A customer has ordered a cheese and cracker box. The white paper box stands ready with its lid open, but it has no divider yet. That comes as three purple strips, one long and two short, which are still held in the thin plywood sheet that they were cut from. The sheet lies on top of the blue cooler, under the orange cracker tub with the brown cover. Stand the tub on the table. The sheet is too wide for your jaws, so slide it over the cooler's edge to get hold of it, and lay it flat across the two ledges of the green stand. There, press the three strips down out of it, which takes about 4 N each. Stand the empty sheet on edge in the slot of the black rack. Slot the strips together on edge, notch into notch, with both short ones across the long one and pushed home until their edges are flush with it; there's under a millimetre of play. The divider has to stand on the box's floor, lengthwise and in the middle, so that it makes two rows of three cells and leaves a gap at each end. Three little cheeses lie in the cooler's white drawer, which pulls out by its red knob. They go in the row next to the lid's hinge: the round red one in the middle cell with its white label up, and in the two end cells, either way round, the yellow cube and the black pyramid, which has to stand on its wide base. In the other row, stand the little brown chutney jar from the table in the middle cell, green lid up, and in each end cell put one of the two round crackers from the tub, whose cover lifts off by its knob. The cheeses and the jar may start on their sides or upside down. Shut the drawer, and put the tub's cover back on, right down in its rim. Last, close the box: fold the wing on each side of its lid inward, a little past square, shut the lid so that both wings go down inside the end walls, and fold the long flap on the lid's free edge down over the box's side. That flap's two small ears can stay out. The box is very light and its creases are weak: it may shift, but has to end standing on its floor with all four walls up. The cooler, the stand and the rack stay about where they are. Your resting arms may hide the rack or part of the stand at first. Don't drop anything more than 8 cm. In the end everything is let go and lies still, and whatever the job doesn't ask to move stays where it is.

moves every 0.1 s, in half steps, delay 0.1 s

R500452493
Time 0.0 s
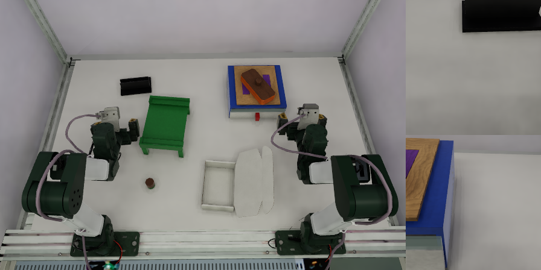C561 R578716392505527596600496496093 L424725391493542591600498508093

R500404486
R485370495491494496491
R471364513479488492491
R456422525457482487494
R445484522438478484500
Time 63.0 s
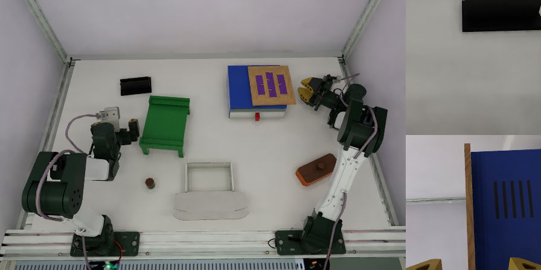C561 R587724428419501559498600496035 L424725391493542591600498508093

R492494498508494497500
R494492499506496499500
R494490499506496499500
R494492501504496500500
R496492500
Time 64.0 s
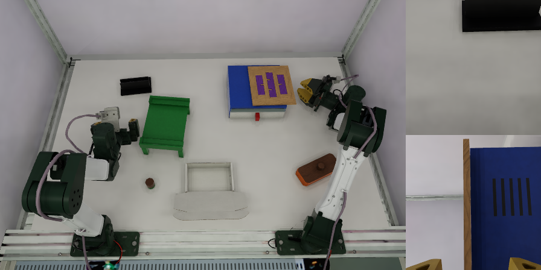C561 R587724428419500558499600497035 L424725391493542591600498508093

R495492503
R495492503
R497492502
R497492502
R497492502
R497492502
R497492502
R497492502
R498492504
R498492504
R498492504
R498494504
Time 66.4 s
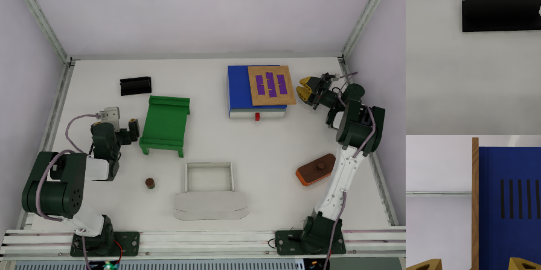C561 R584722429417499555500600501035 L424725391493542591600498508093

R477506519496500500500
R482508520
R487510517
R489512516
R492514517496504500500
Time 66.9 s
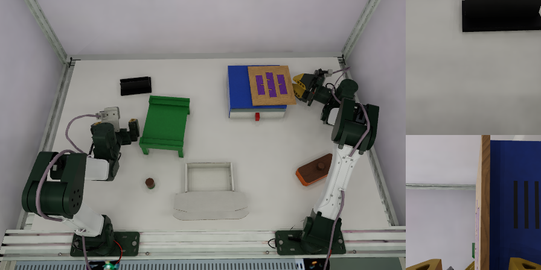C561 R579721431415499552500600501035 L424725391493542591600498508093

R491512520
R488510522
R487508520496504500500
R491510520496506500500
R498510515496506500500
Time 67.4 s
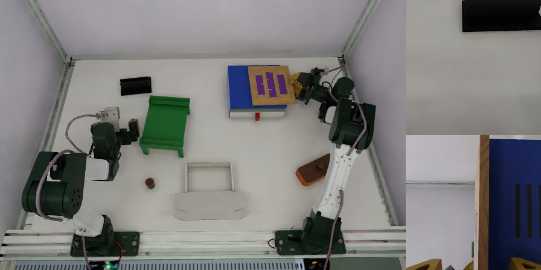C561 R576721433414499550500600501035 L424725391493542591600498508093

R503512512496508500500
R505512511496508500500
R505510511496508500500
R505510511496508500500
R505510511496508500500
R505510511496508500500
R505510511496508500500
R505508511497506499500
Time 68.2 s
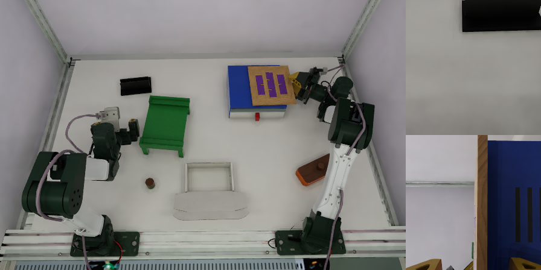C561 R576722433414500551500600500035 L424725391493542591600498508093

R503506508
R500504504
hold
hold
hold
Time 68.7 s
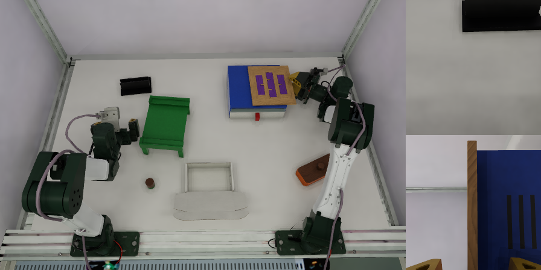C561 R577723434415500553500600499035 L424725391493542591600498508093

R498500501500500500466
R498500501500500500466
R500500500500500500486
R499504498
R499504498
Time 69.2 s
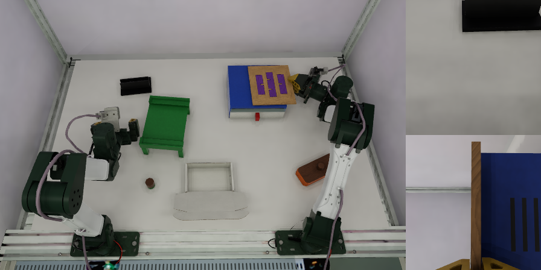C561 R577722435415500553500600499005 L424725391493542591600498508093

R499504498
R499504498
R499504498
R499504498
R499504498
R499504498
R499504498
R499504498
R499504498
R499484498
R499462498
R499426498
R498388497
R474358485
R449334475509500499497
R455360476512500497497
R445390473512500497497
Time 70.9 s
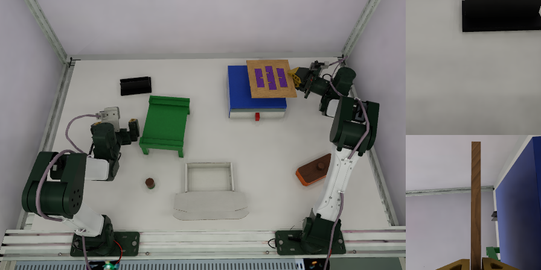C561 R571707433415502552499600495005 L424725391493542591600498508093

R443422469508504497497
R436434462504506500497
R447428472511504498497
R444418471517504497497
R443418469518506496497
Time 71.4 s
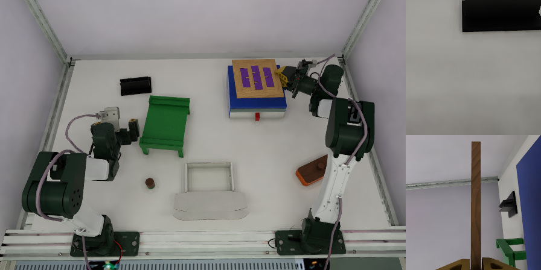C561 R559704428415504552499600491005 L424725391493542591600498508093

R433424459517508494497
R445424468520506495497
R443428469520506495497
R445434468519508493497
R436440462517510494497
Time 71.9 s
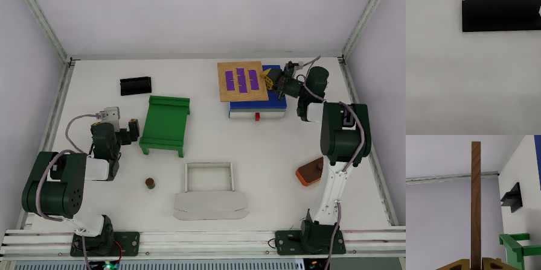C561 R545702421416507554502600490005 L424725391493542591600498508093

R445438468520508495497
R444436471520508495497
R447436472521510496497
R438436465520510495497
R449434471521508496497
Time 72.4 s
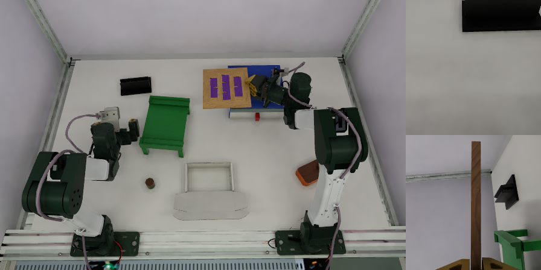C561 R531703415417511555506599489005 L424725391493542591600498508093

R449432471522508498497
R450434472521510499497
R439436467521512499497
R449430471522508501497
R449428471522508501497
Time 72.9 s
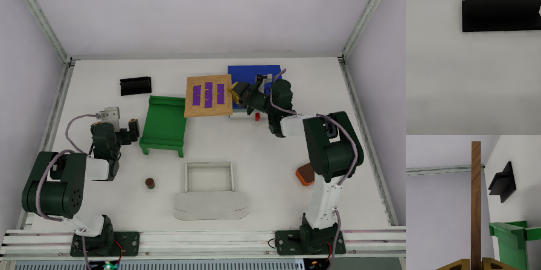C561 R516704408418516556511599489005 L424725391493542591600498508093

R451428474522512501497
R442428470522512501497
R453428473521510503497
R453434473519510505497
R455438476520512506497
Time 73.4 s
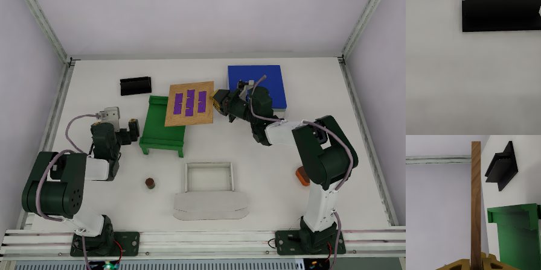C561 R502705401420519557516598490005 L424725391493542591600498508093

R448442476520512506497
R443454472521510508497
R452466480520508509497
R469476491518510510497
R485474502519510512497
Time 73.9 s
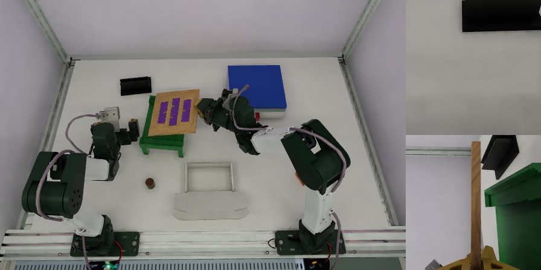C561 R490708395422522559520598490005 L424725391493542591600498508093

R490474504518508514497
R490466504519506516497
R488460503519504516497
R488458500519502516497
R490460499518502517497
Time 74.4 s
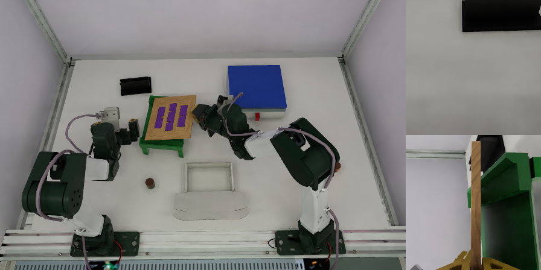C561 R488713394424522561521597491005 L424725391493542591600498508093

R491462501517502516497
R493466500517502516497
R492468498514502515497
R493470497513502513497
R496468498510502513497
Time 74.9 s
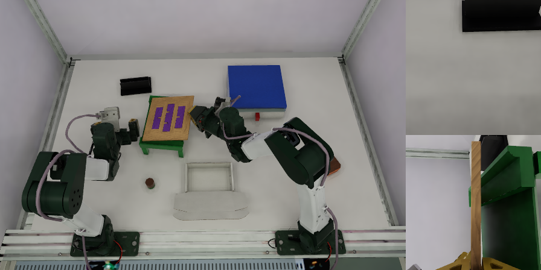C561 R486714394424519562519598493005 L424725391493542591600498508093

R499466498510500513497
R500466500510500513497
R500466500510500513497
R502466499510500513497
R502466499509500511497
